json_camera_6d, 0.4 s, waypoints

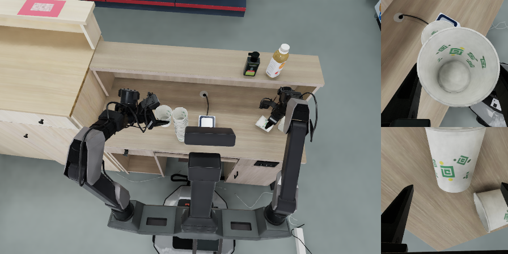R 445 -33 1221, -10 40 91, 63 -69 37, 93. L -114 -51 924, 73 -5 68, 42 81 -40, 67. Camera 1158, 1 -46 -89
{"right": {"position": [0.445, -0.033, 1.221], "rotation": [-0.771, -0.611, 0.181, 0.630, -0.685, 0.366], "gripper": 0.093}, "left": {"position": [-0.114, -0.051, 0.924], "rotation": [0.534, -0.579, -0.616, 0.420, 0.814, -0.400], "gripper": 0.067}}

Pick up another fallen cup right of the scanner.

{"right": {"position": [0.440, -0.015, 1.261], "rotation": [-0.770, -0.611, 0.182, 0.630, -0.684, 0.369], "gripper": 0.094}, "left": {"position": [-0.063, -0.093, 0.945], "rotation": [0.509, -0.625, -0.591, 0.496, 0.775, -0.392], "gripper": 0.056}}
